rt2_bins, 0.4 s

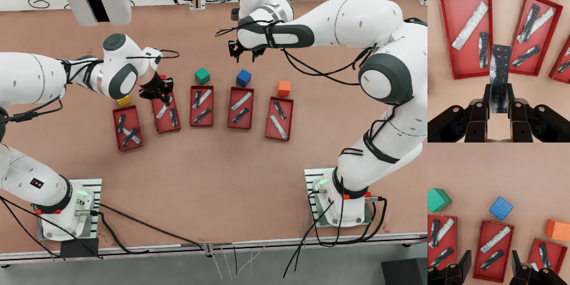R 466 -184 225, 0 0 -100, -1 -100 0, 57. L 334 131 188, 5 -27 -96, 18 -94 27, 21. Camera -308 -25 1214, 40 -2 -92, -5 -100 0

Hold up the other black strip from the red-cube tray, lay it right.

0 128 128 128 128 128 128 87 128 128 87 128 128 128 255
